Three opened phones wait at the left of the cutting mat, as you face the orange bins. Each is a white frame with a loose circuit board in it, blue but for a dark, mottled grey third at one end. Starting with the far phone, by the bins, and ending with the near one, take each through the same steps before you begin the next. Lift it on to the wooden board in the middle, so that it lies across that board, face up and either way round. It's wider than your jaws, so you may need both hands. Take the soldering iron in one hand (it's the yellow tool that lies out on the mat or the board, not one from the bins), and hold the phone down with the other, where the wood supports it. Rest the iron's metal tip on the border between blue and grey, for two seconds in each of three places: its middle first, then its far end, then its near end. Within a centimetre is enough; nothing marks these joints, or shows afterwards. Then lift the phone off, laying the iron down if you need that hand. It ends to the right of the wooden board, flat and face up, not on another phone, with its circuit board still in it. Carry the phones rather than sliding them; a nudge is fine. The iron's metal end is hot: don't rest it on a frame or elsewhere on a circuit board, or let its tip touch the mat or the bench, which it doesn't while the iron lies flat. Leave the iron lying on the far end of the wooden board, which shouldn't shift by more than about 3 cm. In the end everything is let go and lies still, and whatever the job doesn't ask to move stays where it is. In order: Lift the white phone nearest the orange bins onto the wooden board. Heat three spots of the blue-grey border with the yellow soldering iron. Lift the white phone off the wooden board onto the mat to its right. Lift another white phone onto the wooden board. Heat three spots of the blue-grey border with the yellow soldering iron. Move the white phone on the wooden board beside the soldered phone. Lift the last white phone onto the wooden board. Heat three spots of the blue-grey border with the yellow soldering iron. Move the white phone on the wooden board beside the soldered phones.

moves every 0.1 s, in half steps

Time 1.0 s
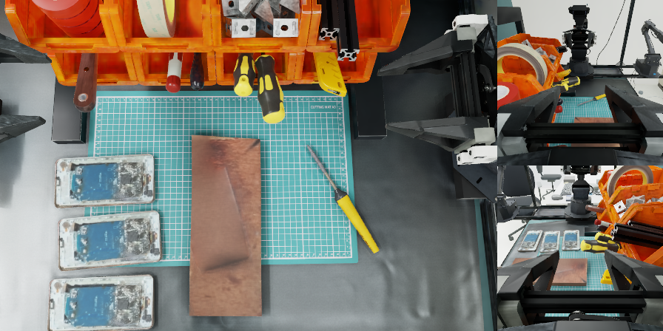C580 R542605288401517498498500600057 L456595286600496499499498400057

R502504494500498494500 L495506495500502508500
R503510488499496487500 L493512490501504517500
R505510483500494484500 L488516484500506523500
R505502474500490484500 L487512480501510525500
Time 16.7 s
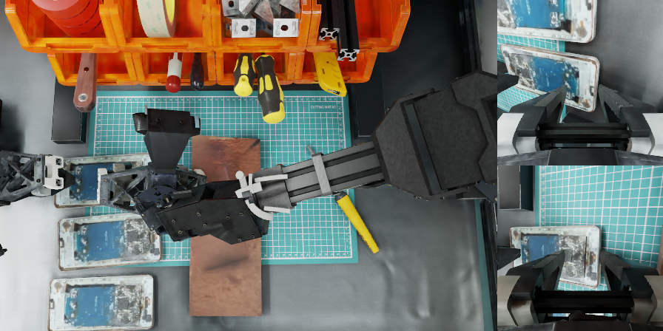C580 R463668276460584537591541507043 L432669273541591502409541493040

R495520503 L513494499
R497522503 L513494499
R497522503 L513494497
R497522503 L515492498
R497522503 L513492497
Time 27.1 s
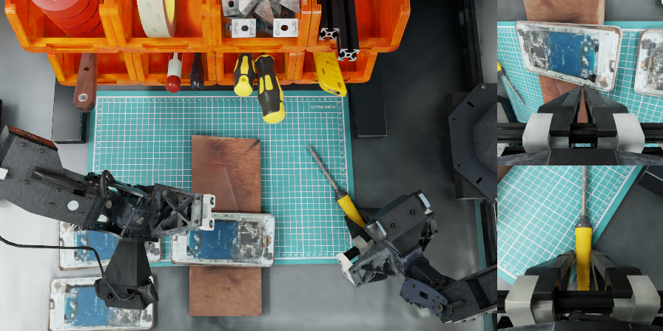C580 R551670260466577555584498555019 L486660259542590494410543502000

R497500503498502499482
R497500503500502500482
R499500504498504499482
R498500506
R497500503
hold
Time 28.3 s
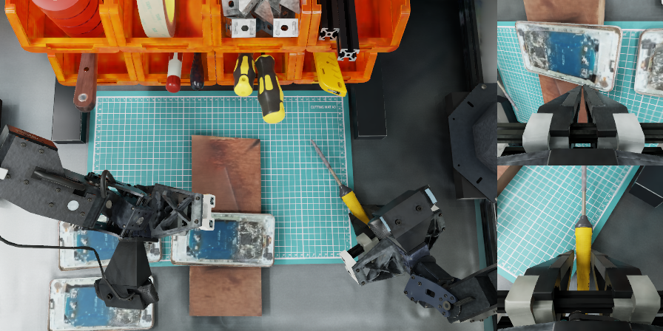C580 R551664260468578554584496555019 L486660259542590494410543502000

R478428461483482493490 L501500502
R469442454479476488490
R461450447475472487490
R459450445473470486490 L502500501
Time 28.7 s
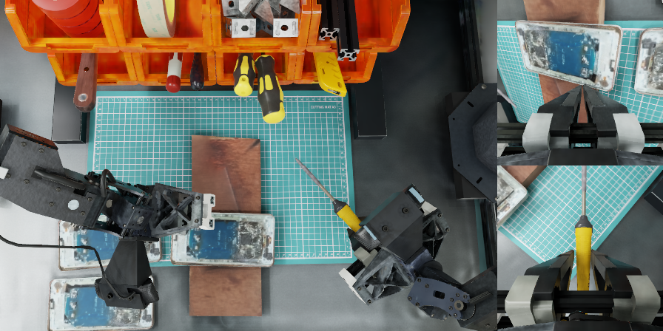C580 R547656254469586540574495567019 L486660259542590494410543501000

R460450443473470484490 L503500503
R456448442473472484490 L503500503
R451450445474472482490 L504504501
R448452448476472481490 L503506503
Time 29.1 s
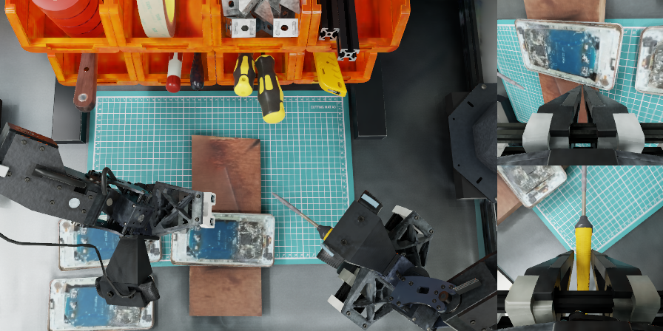C580 R541649246476594523559495581019 L486660259543590494410543501000

R462464465482482489490 L506504502500502500500
R462474471486486490490 L503508503
R461476470488484490490 L504512501
R460476472488484490490 L506512500
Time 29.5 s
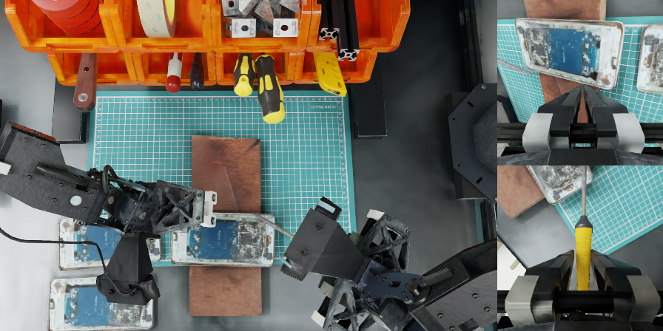C580 R535646242483598514550496587019 L487660260543590494410543502000

R467480478491488493490 L504512499
R472482480491490495490 L504512501
R473484478491490495490 L504514499
R474484480493490496490 L504516501
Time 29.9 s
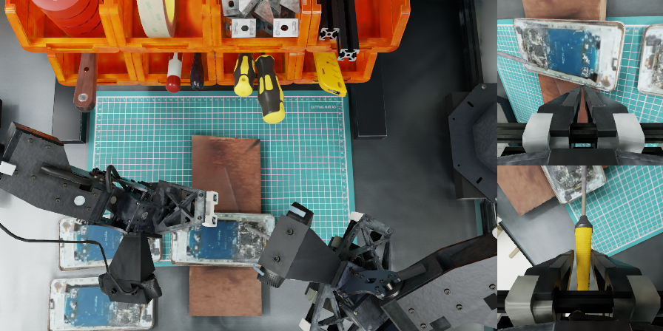C580 R532645240488599509544497590019 L487661260543590494410543502000

R476482483494492498490 L504514501
R482484484496496501490 L502518501
R487490486 L502522501
R489492489 L501524502
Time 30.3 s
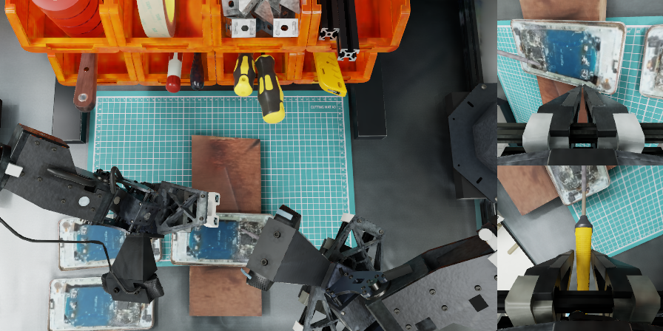C580 R530645240491599509543496590019 L488663260543590494410543503000

R489490489495498505490 L498520501
R489488489495498505490 L498514501
R491488489496498505490 L496510501
R490488491 L498510499
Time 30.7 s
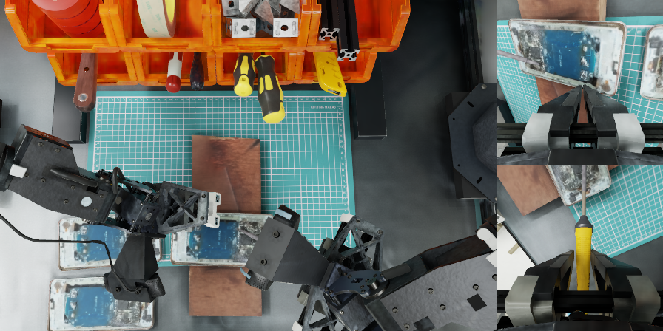C580 R530646239490599508543497590019 L488664260543590494410543503000

R491486489 L496512499
R492488492 L498510499
R496492493 L496508501
R497494495 L498506499
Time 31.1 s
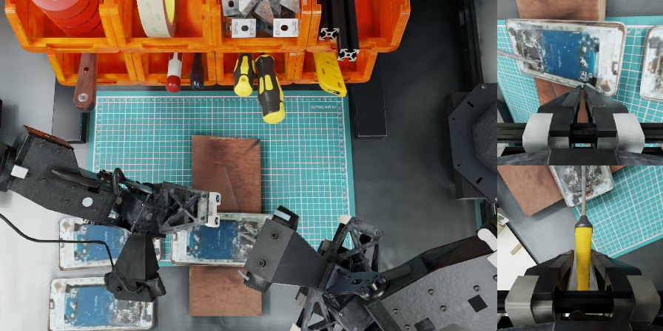C580 R529645239489599507543498590019 L488664260543590494410543503000

R497492497 L498506501
R499494498 L496506499
L498506499
L496506499
L496506501
R502498494 L498506501
R501498488 L498506501
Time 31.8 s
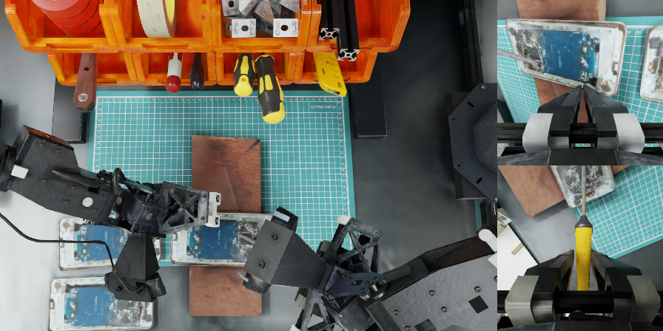C580 R529644238488599507542499591019 L488664260543590494410543502000

R498500485 L498504499
R500506484 L498506501
R502512486 L496504499
R501516490 L498504499
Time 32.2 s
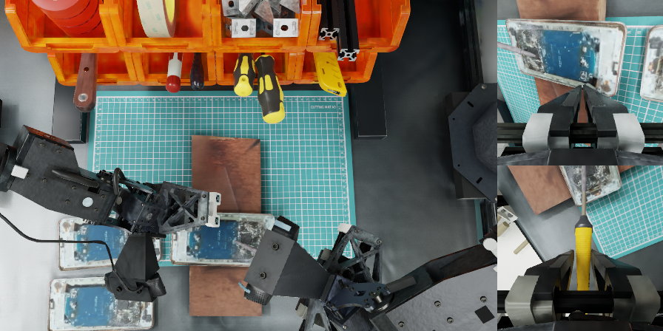C580 R528644236487599506541500591019 L488664260543590494410543502000

R500516494 L498504501
R499514496 L496506501
R501516498 L496506501
R501516498 L498504499
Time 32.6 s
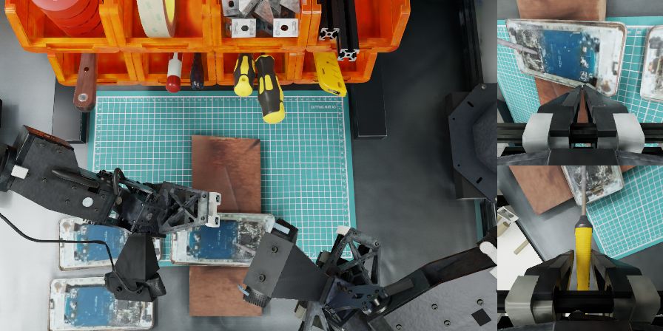C580 R528644235487599506541500591019 L488664260543590494410543502000

R502518501 L496504499
R506520500 L496506499
R506518500 L496506499
R508520500 L498506501
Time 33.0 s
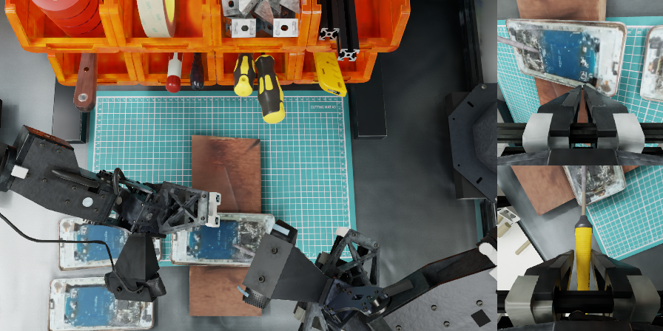C580 R528644235486599506541501591019 L488664260543590494410543502000

R510520503 L498504501
R509520505 L496506499
R507520504 L496506499
R508518502 L496506501
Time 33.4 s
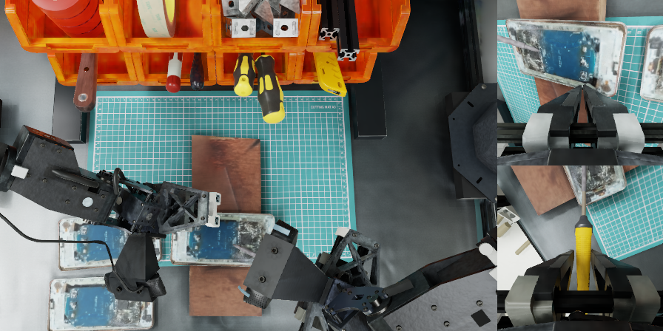C580 R528645235486599506541501591019 L488664260543590494410543502000

R507518504 L496506501
R507518504 L496506499
R508514502 L496504499
R506512502 L498506501
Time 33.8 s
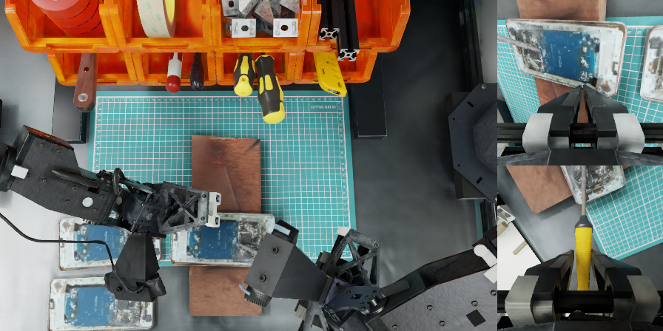C580 R529647235488599507542499591019 L488664260543590494410543502000

R502506501 L498506501
R502504501 L496506501
L496504499
R502504501 L496504499
L496506501
L498506501
R502502501 L496506501
L498506501
L498506501
L498504501
R500500500 L496506501
R502502501 L498506501
L496506501
